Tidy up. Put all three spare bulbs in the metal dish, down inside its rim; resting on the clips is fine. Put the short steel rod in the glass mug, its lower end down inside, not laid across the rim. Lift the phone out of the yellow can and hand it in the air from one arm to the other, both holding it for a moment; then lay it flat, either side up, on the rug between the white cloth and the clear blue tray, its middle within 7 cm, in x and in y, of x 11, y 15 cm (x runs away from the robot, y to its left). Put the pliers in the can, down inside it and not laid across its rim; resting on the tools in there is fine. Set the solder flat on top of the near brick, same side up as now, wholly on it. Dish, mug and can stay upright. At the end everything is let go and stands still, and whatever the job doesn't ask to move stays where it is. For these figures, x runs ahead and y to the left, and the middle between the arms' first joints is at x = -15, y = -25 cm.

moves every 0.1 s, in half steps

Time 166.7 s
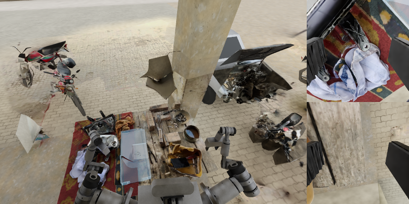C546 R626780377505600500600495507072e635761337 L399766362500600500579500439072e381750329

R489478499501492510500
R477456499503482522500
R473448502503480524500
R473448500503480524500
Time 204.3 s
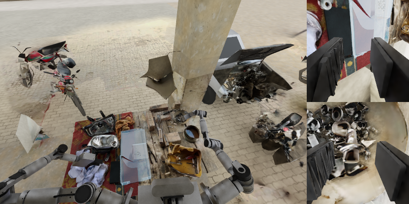C546 R586789473487585550589488544047e605734366 L398759339563577512576436512030e344657276

R503456489502500499495
R501468491500500500495
R501484496500500500493
R501494502502500499493
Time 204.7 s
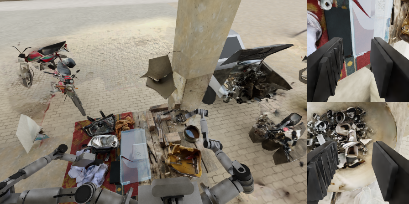C546 R586784471487586550589487544038e604735365 L398759339563577512576436512030e344657276

R498500501500500500493
R498500501500500500495
hold
hold
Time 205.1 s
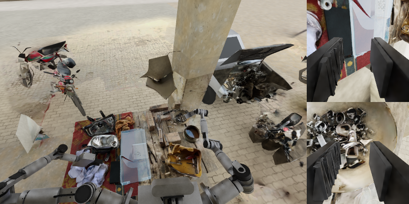C546 R586784471487586550589487545032e604735364 L398759339563577512576436512030e344657276

hold
R488502495498494501500e500500500
R460510479497480503500e496506495
R424520459495462506500e495516489
R399522444496450508500e491520486
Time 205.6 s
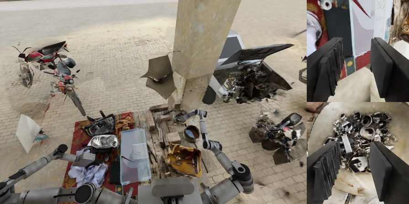C546 R574786465475586545577491562032e603737363 L398759339563577512576436512030e344657276

R387520433499442509500e490522482
R384516425502440512500e490524482
R400508429504446513500e492522482
R423504442504458511500e494516487
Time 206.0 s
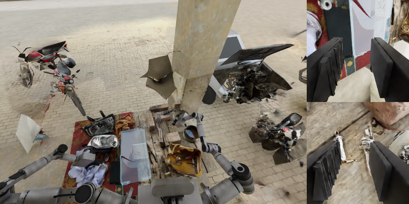C546 R551788450451582530545494589032e601741360 L398759339563577512576436512030e344657276

R455502464502474508500e496508493
R486500488501492502500e499504496
hold
hold
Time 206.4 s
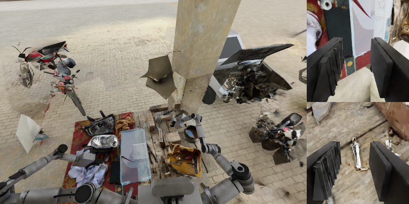C546 R547789447447581526538495592032e600742359 L398759339563577512576436512030e344657276

hold
hold
R497506503e500500500
R487524510e497492505
R476542516e495484510
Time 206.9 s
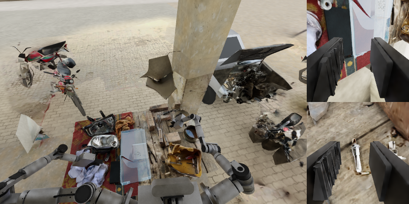C546 R545793448447581526539495592032e600741360 L398759339563577512576436512030e344657276

R471548515e495480512
R474542510e495482512
R482528503e496488508
R492510500e498498501
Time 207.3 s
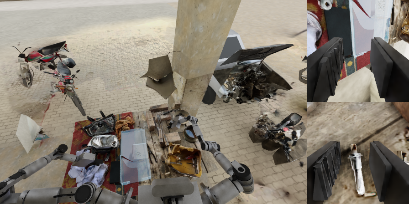C546 R541801450447581526539496592032e599738362 L398759339563577512576436512030e344657276

hold
hold
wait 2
R498500501
R496502501503498501500
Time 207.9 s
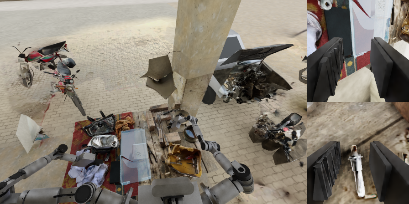C546 R540800450447581526538495592032e599737362 L398759339563577512576436512030e344657276

R497502503
R496502501
R496502501
hold
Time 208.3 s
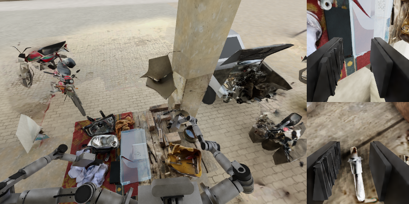C546 R540801450447580526538495592032e599737362 L398759339563577512576436512030e344657276

R498502501
R498504501
R498504501
hold
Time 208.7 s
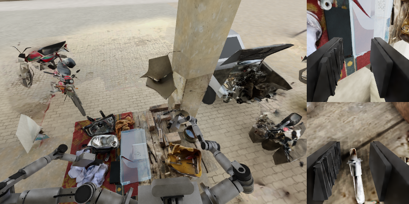C546 R539802451447580527538495592032e599737363 L398759339563577512576436512030e344657276

R498502501
R496504501
R500500500
R500500500
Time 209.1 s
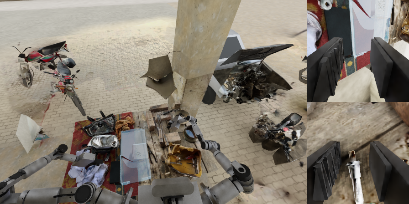C546 R539801451446580527538495592032e599736363 L398759339563577512576436512030e344657276

hold
hold
R500500500500500500495
R500500500500500500495
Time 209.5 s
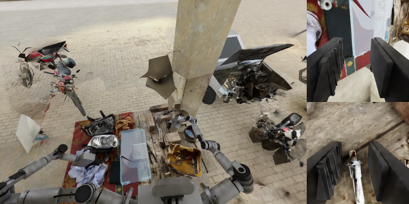C546 R539802451446580527538495592029e599736363 L398759339563577512576436512030e344657276

R500500500500500500494
R500500500500500500494
R500500500500500500494
R500500500500500500494
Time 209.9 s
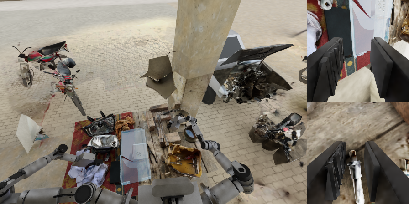C546 R539802451446580527538495592020e599736363 L398759339563577512576436512030e344657276

R500500500500500500494
R500500500500500500494
R500500500500500500494
R500500500500500500494
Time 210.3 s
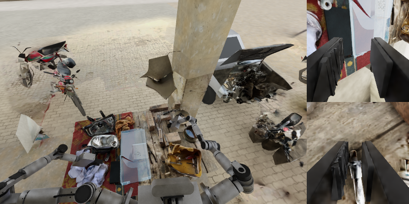C546 R539802451446580527538495592015e599736363 L398759339563577512576436512030e344657276

R500500500500500500495
R500500500500500500495
R502490499500500500507
R506480498
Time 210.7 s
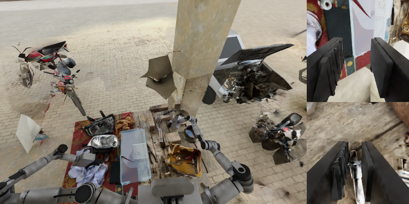C546 R539800451446580527538494592015e599736363 L398759339563577512576436512030e344657276

R508470498
R507466496
R507460496
R510458497
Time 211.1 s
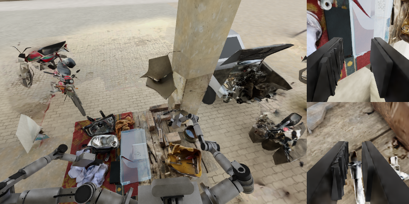C546 R541792450446580527538494592015e599738362 L398759339563577512576436512030e344657276

R506478498
hold
hold
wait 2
R517500514502504499500e503500501
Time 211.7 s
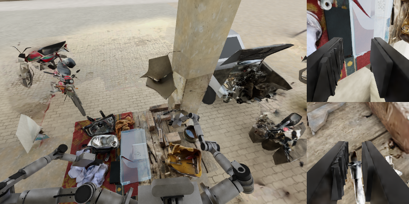C546 R542790451447580527538494592015e599738362 L398759339563577512576436512030e344657276

R560498546504516499500e510494505
R609498573508528498500e520490511
R633502578508534498500e526490511
R632508566505530496500e527488513
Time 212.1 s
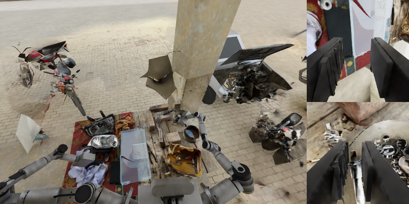C546 R561791463454580539554490584015e602737363 L398759339563577512576436512030e344657276

R585508538502518499500e518490509
R533504513500508500500e508496504
R504500501
hold
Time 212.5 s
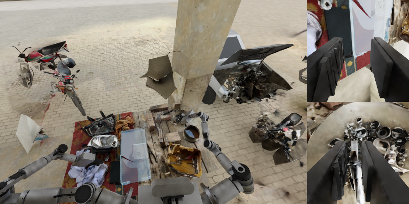C546 R573791468459580544560487579015e604735364 L398759339563577512576436512030e344657276

hold
hold
R499506503
R497514503
R494518502
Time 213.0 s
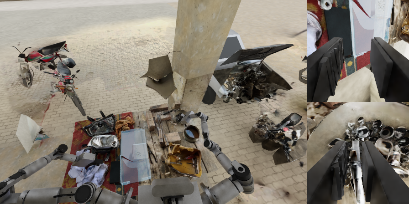C546 R572793469459580544561488579015e605735364 L398759339563577512576436512030e344657276

R495516504
R495514506
R497516503
R498508501500500500514
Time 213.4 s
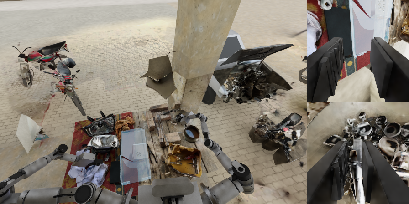C546 R571797469459580544561488579020e606734365 L398759339563577512576436512030e344657276

R500502500500500500512
hold
hold
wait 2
R503482497
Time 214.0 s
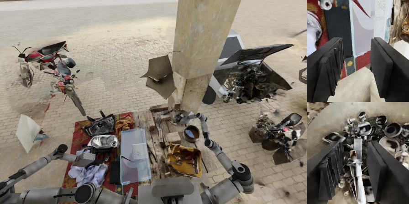C546 R572796469459580544561488579027e606734365 L398759339563577512576436512030e344657276

R508466491
R513456490
R513450488
R510460491500500500524
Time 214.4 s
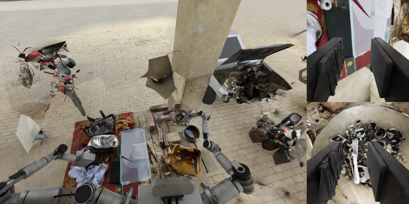C546 R574788467459580544560488579027e604736364 L398759339563577512576436512030e344657276

R506470494500500500524
R503484497500500500506e508506500
R503496501e510506499
hold
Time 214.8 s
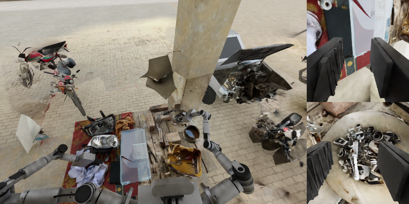C546 R574783466458579544560488579051e604736363 L398759339563577512576436512030e344657276

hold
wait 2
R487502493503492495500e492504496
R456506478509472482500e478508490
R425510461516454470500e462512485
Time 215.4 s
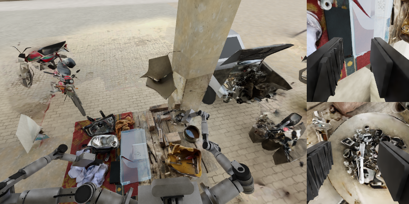C546 R571785464460581543552482584051e602737363 L398759339563577512576436512030e344657276

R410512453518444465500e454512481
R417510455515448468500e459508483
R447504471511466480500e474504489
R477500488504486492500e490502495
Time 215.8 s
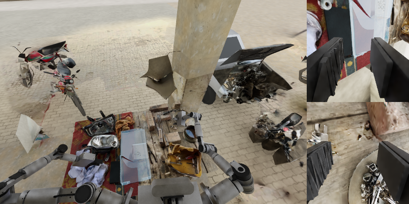C546 R555787455463585538514465593051e594739359 L398759339563577512576436512030e344657276

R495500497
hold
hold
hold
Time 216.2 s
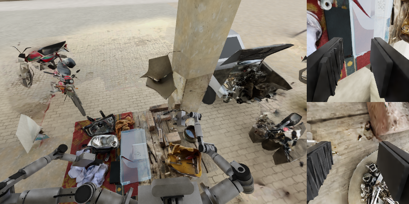C546 R555787455463585538512464593051e594739359 L398759339563577512576436512030e344657276

R496504480490502501500e499496504
R491510438466504506500e502482514
R490508407448506508500e507472521
R494496427458506505500e506474519
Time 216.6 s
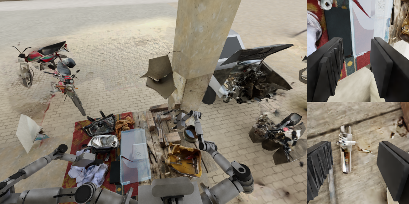C546 R553788441461591515517490598051e595736361 L398759339563577512576436512030e344657276

R499494471484502501500e502490508
R499498496
hold
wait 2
R494516506e500500500
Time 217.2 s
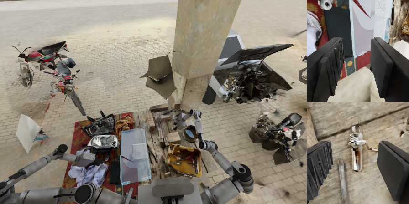C546 R553789439461591512517495598051e595734363 L398759339563577512576436512030e344657276

R479552513e504494505
R466578511e504490507
R471564503e502492506
R487526498e501498502
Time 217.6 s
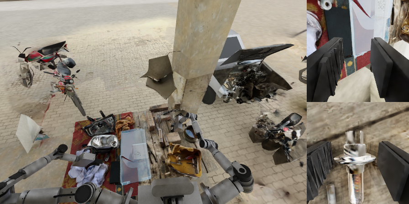C546 R547801441461591511517495598051e596732364 L398759339563577512576436512030e344657276

R497504499
hold
hold
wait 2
R499502498
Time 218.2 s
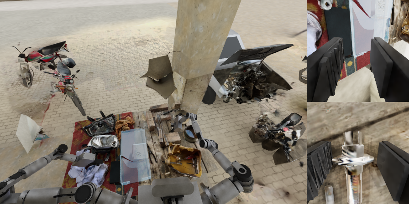C546 R547801441461591512517495598051e596732364 L398759339563577512576436512030e344657276

R499504498
R497504499503500501500
R497504499
R499504498
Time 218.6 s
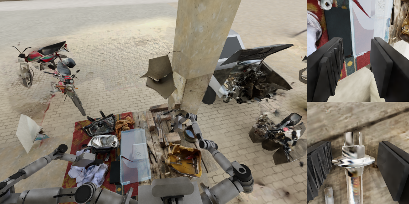C546 R547801441460591513518494598051e595734363 L398759339563577512576436512030e344657276

R499504498
R498504501
R498504501
R497504499
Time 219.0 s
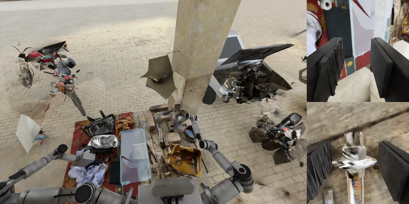C546 R547802441460591513518494598051e595733363 L398759339563577512576436512030e344657276

R497504499
R500500500
R500500500
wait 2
R500500500500500500495
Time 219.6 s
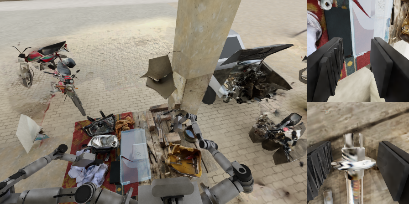C546 R547802441460591513518494598050e595733363 L398759339563577512576436512030e344657276

R500500500500500500495
R500500500500500500493
R500500500500500500493
R500500500500500500493
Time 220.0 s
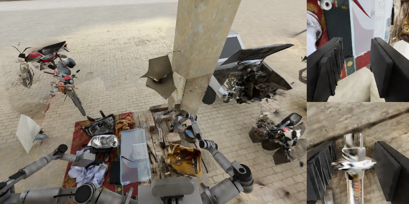C546 R546802441460591513518494598040e595733363 L398759339563577512576436512030e344657276

R500500500500500500493
R500500500500500500493
R500500500500500500493
R500500500500500500493
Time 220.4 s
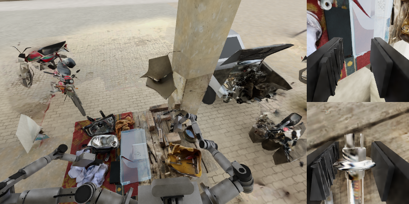C546 R546802441460591513518494598035e595733363 L398759339563577512576436512030e344657276

R500500500500500500495
R500500500500500500506
R502482499
R504466499
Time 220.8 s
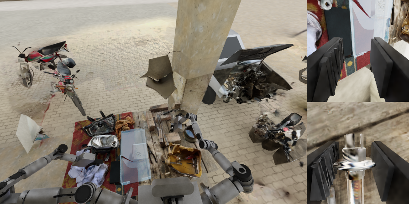C546 R547800441460591512517494598035e595734363 L398759339563577512576436512030e344657276

R506452500
R508444500
R510436499
R510432499
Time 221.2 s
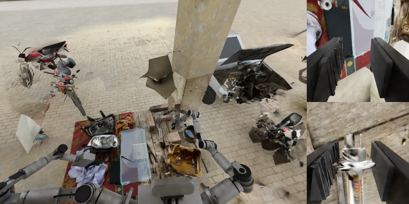C546 R549788440460591512517494598035e594733363 L398759339563577512576436512030e344657276

R511428501
R510424499
R506458498
R501488504
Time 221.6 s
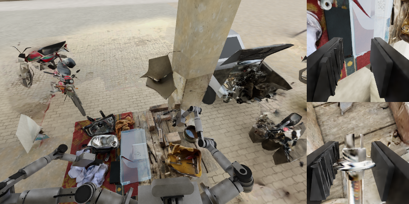C546 R550776440460591513517494598035e593730364 L398759339563577512576436512030e344657276

hold
hold
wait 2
R500502506503500501500e502502499
R499510523508502506500e506508498
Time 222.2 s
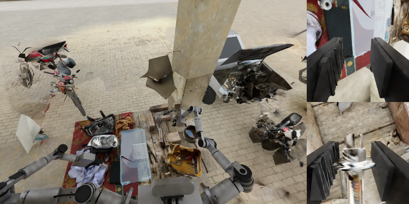C546 R550776440460591513517493598035e593730365 L398759339563577512576436512030e344657276

R501518544514504510500e511512496
R506526561519506515500e515516495
R513528574524510516500e519520494
R523530581526514515500e523520493
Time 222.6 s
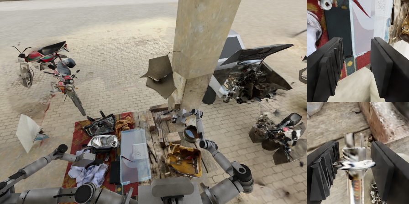C546 R552781456451581532525478594035e596734363 L398759339563577512576436512030e344657276

R536530583526516515500e523522493
R547528577525520513500e525522492
R552526567521520508500e522522491
R555526556518518505500e518516492
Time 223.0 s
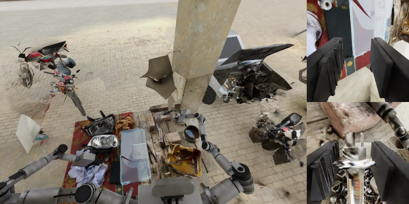C546 R562787473451569553540464584035e601738362 L398759339563577512576436512030e344657276

R546518540514516504500e515514493
R530512522509510501500e509510495
R513506507e504504499
hold
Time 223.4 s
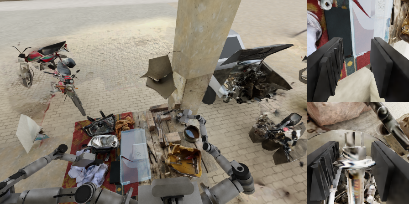C546 R567789477454566560545460579035e603740361 L398759339563577512576436512030e344657276

hold
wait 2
R497506503
R495512506
R495516506
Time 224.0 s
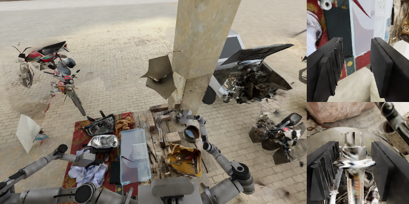C546 R567791477454566559545460580035e603740361 L398759339563577512576436512030e344657276

R495516506
R495514504
R495514506
R497508503498500501514
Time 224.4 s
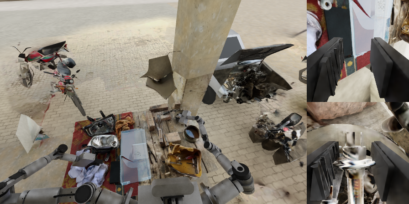C546 R566794478454566559545460580035e605738363 L398759339563577512576436512030e344657276

R500500500498500501512
hold
hold
hold
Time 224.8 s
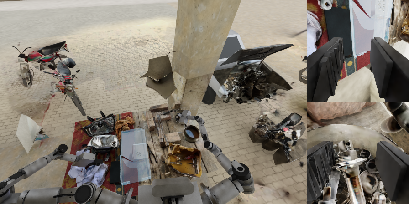C546 R566794479454566559546460580047e606737363 L398759339563577512576436512030e344657276

hold
R505484494
R508468487
R514458483
R515454481
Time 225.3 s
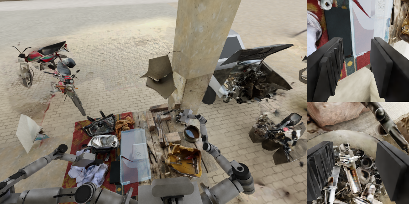C546 R568787476454566559546460580047e603740361 L398759339563577512576436512030e344657276

R512462486502500499495
R509472489502500499495
R504486492500500500493
R502496499500500500493e511502501
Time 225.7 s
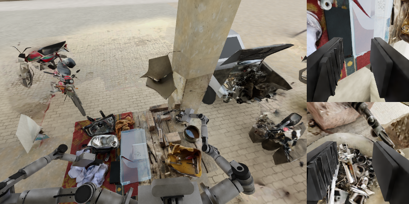C546 R569781474454566560545460579038e601742359 L398759339563577512576436512030e344657276

R500500500500500500493e511502501
R503502501500500500493
R500502500500500500493
R500500500500500500493
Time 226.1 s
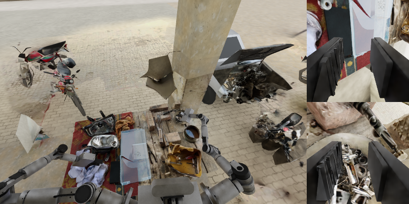C546 R569781474454566559545460580028e602742359 L398759339563577512576436512030e344657276

R500500500500500500493
R500500500500500500494
hold
hold
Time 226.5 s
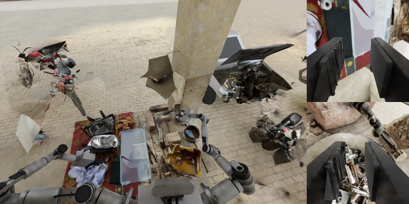C546 R569781474454566559545460580021e602742359 L398759339563577512576436512030e344657276

hold
R491502490495496497500e499496503
R466510466487488493500e494490506
R445518438479478486500e485482511
R441524412470470478500e479474515
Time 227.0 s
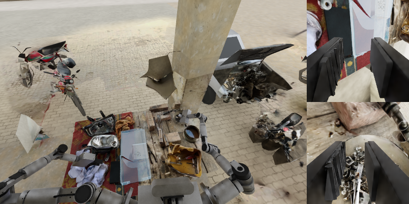C546 R562785463453577544532468589021e600740360 L398759339563577512576436512030e344657276

R451522396464470471500e476466518
R474518391461474468500e476464518
R494508393462478466500e478464517
R511498407468484466500e481470512
